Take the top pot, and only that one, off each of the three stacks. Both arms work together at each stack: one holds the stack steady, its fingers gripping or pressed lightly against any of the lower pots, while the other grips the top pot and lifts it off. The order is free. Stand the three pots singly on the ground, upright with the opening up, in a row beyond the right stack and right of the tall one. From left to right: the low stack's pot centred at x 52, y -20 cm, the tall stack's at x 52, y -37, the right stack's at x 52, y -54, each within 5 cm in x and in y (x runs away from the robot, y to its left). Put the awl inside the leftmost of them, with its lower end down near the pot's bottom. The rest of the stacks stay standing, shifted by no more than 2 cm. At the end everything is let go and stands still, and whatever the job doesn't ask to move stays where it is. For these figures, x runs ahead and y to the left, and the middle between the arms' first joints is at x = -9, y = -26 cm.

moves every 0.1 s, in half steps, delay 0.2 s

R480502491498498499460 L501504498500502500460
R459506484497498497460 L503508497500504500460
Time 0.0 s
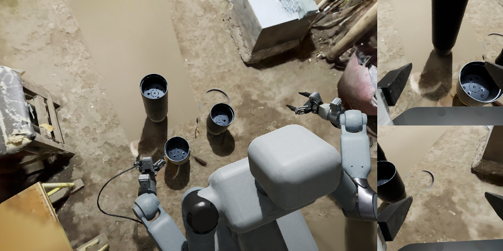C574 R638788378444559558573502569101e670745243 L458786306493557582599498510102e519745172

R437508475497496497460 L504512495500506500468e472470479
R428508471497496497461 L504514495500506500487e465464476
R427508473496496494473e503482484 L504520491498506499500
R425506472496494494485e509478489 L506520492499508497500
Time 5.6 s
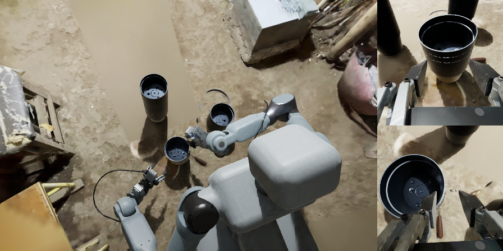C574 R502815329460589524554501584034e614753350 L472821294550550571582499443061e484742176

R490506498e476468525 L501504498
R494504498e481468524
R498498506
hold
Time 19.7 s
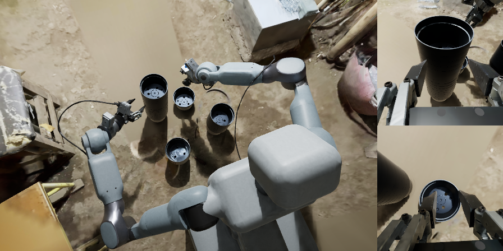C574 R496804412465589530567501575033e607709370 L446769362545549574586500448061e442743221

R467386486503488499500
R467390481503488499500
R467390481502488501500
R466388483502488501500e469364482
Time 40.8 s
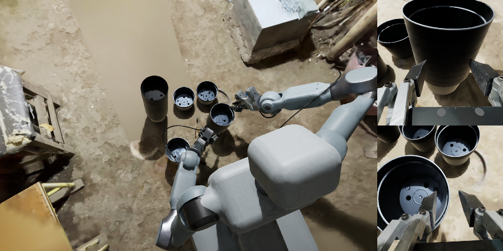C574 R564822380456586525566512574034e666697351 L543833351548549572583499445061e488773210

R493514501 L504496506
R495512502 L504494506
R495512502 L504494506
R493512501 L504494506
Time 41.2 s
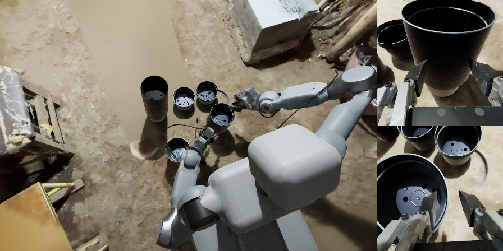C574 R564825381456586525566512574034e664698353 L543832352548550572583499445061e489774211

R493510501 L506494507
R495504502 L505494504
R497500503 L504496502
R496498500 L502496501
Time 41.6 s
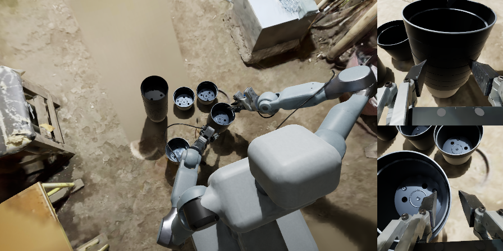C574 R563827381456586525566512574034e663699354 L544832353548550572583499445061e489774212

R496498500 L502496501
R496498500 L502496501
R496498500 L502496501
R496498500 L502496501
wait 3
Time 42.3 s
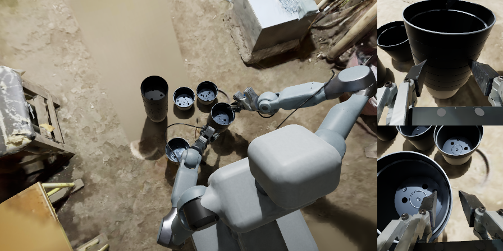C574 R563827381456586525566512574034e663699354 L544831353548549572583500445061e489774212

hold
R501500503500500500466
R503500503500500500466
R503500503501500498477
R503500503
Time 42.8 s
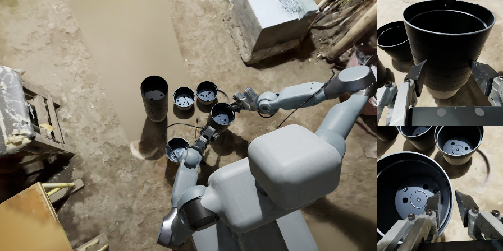C574 R563827381455586525566513574004e663699354 L544831353548549572583500445061e489774212

hold
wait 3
R504484502 L501500503
R506468502
R504444502 L501498503
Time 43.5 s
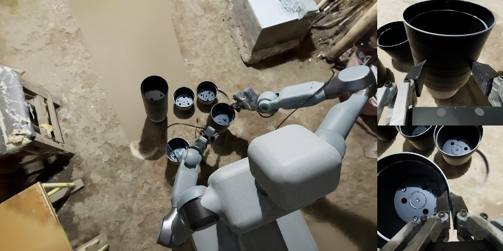C574 R564826381456587525566512575004e664698353 L544831353548549572583500444061e489774212

R502432501
R501424503
R499428502e543492460
R499438502e537498464
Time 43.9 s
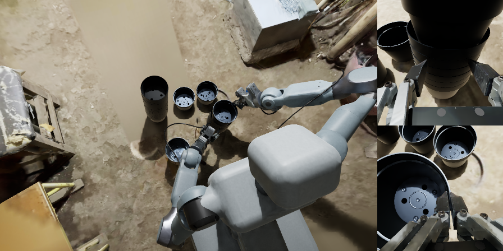C574 R565814382457587525566512574004e669695348 L544831353548549572583500444061e489774212

R498452499
R499470497
R498472499
R500474500
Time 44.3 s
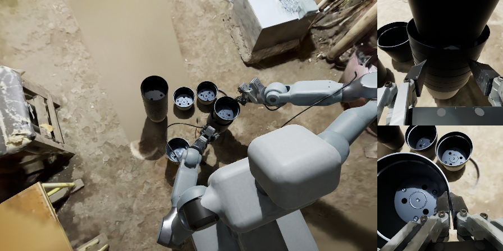C574 R566805383456587525566512574004e675693343 L544831354548549572583500445061e489774212

R497476501
R498480499
R499484497
R500484500
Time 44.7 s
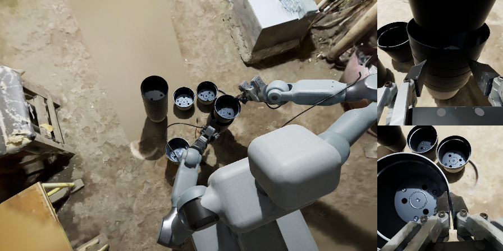C574 R566801383457587525566512574004e676692341 L544831354548549572583500445061e489774212

R500484500
R498484499
R497488497
R498492499e500488500
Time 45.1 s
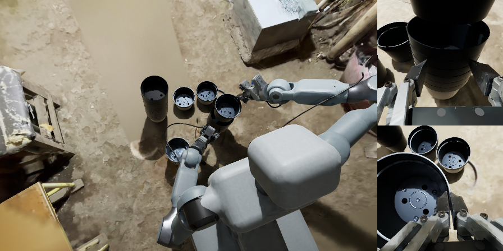C574 R566798383457587525566512574004e677692340 L544831354548549572583500445061e489774212

R498496499e497488501
hold
R500500496
hold
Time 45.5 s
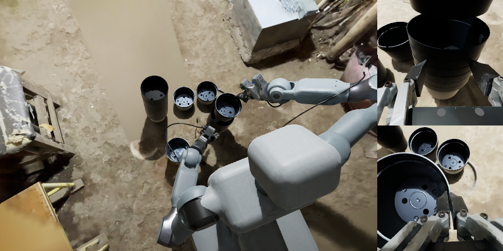C574 R566797383457586525566512574004e677690340 L544831354548549572583500445061e489774212

hold
hold
R497500497
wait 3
R507496520500502500497 L487496484498500499480
R513494540500506500497 L475494467498500499480
R522492566501510498497 L453488458500498500485
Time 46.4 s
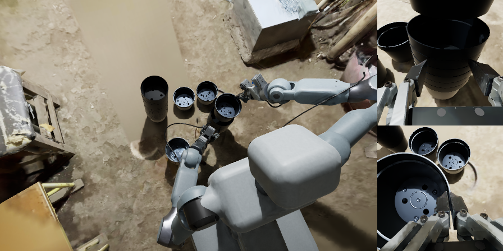C574 R566797383456586524566512574004e677690340 L544831353549549572583499444056e488773210

R525492574502510496497 L444482458
R525490578503510497497 L439478459499498502500
R525498578503510497497 L438474467497496501500
R526506576502512496497 L436470471
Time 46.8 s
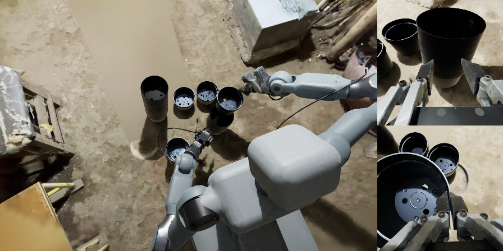C574 R571796396459587528570511570004e676689341 L534828345548550572584499445041e483767203

R526510576502512496497 L433472473499496502500
R517508546501506498497 L457484484e492480479
R518518545501506498497 L461482483499498502500
R518530554501508498497e474494526 L449476478498496499500
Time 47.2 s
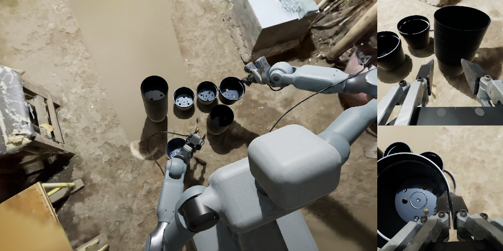C574 R575797409463587531575509566004e672689345 L522823340546551573585499447041e477761197

R525536568502512496497e467494531 L429472474497496501500
R521524542500508496497 L457482484
R517530538501508498497 L456482486499498502500
R516548539501508498497 L449476478497496501500
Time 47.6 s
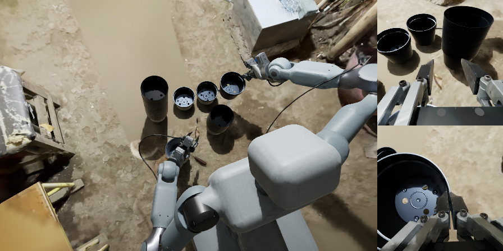C574 R578802419466588534579507561004e668689349 L512819336544552573586499449041e474755192

R523560547500510496497 L430472474498494504500
R517538531499508497497 L460482483
R514540528501508498497 L460484483
R513554532501508498497 L449476478498498499500
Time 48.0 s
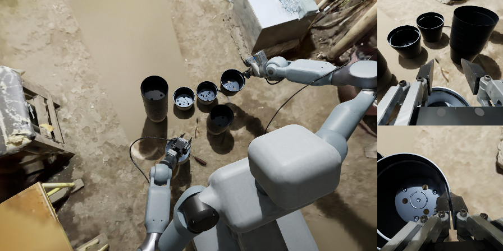C574 R580810426468588536582506557004e663691354 L503814332541553574587499451041e471749188

R516568533500510496497 L430472474e493466475
R514544523499508497497 L457482484e503482484
R512544523501508498497 L454484485499496502500
R511554531501510498497 L446478479497494501500
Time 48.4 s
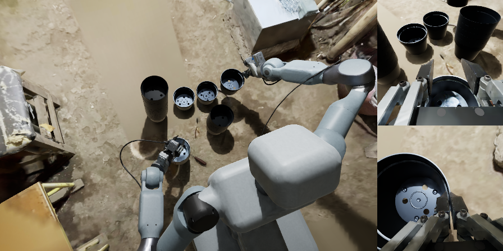C574 R582821430472588537585505553004e657695358 L493810328541554574588499452041e470744185

R515570530500510496497 L433472473499494502500
R512542523502506496497e484536506 L458482482
R510540522501506498497e488540503 L455484483497498501500
R509552525501510498497 L445478476497498501500
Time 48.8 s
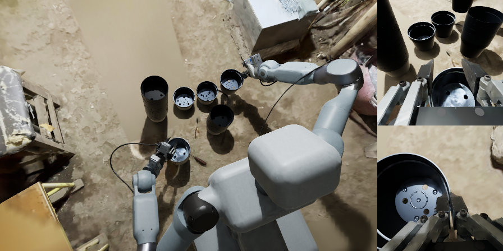C574 R584831435475589539587503549004e651702361 L484805324538554575589499455041e470739182

R515568526502510496497 L426474475498496504500
R511542516501506498497 L453488482
R510536513 L452486484497496501500
R505538513 L452482479
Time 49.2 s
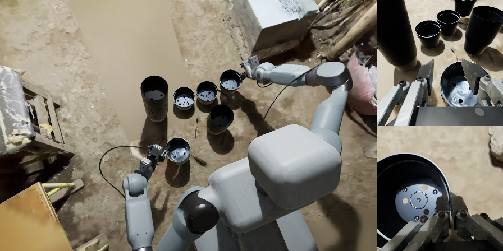C574 R585841439478589541590502544004e647709362 L474801320537555575590499456041e469735179

R506544507501502498497 L443480480498496504500
R508536508 L455486483
R504522506e495526496 L470490489500496500500
R503520503e498524495 L473492491
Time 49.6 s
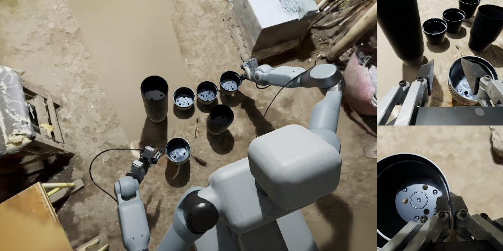C574 R586848441479589541590501543004e644714363 L466797317536556575591499458041e469732178

R504520502 L478492491
R506522502 L478494491497498501500
R501516503 L482496492
R501514503 L483494495
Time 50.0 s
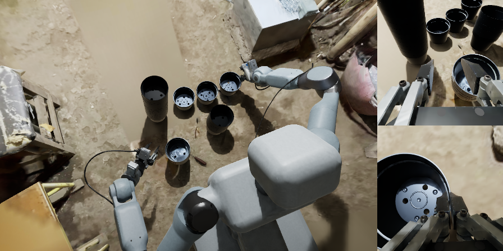C574 R586851441479589541590501543004e642717363 L462796315534557575591499459041e470731177

R501512503 L485494496
R500512500 L485496496
R502512501 L485496494
R502510501 L487498494
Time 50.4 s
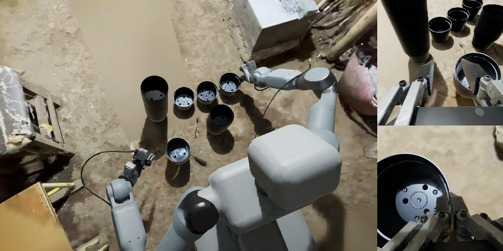C574 R586854441479589541590501543004e641719363 L459795315534557575591499459041e469731177

R500506500 L491498496
L494500498
L496500500
hold
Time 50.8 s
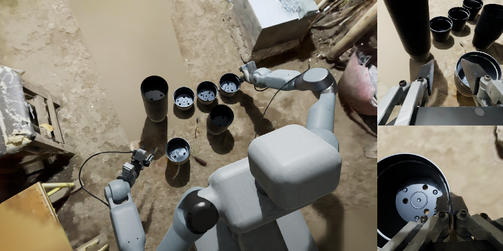C574 R586855441479589541590501543004e641720363 L458794314534557575591499459041e469730177

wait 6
R502500501500502500531 L514500497498504504500
R502500501500502500531 L530500496499510508500
R500500500500500500525 L555498493496522514500
R500500500500500500508 L570498493494528519500
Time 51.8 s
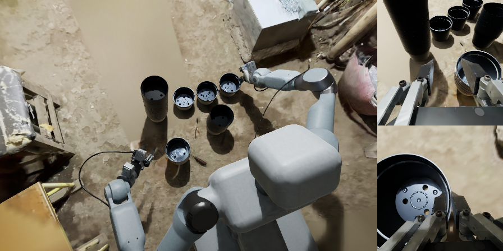C574 R586855441479588542591501542026e640720363 L460795313535559573590501457041e468729177

L552496496497520512500
R500484500 L554496497497520512500
R500466500 L565502491493526517500
R499468502 L554498495495520511500
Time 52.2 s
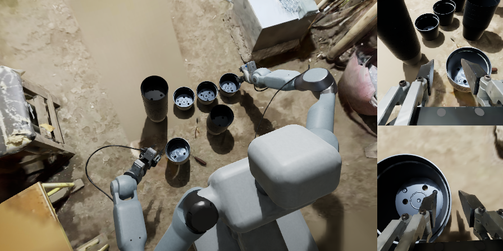C574 R586854441479589542591501542033e641719362 L470795312539565566582508443041e465726178

R511458496 L548500495498518510500
R523444486 L553504492496520514500
R527442492 L557500494495520511500
R530452485e556472476 L554504495495520511500
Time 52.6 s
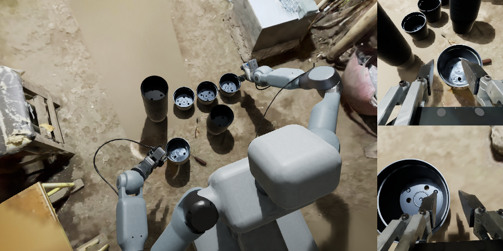C574 R589846441480588542591501542033e647714361 L480795311541571557572514432041e460722180

R543458475e564476469 L554510495496522514500
R551460478 L555508493497522512500
R541464481 L560516491496524515500
R536464483 L567526492494528519500
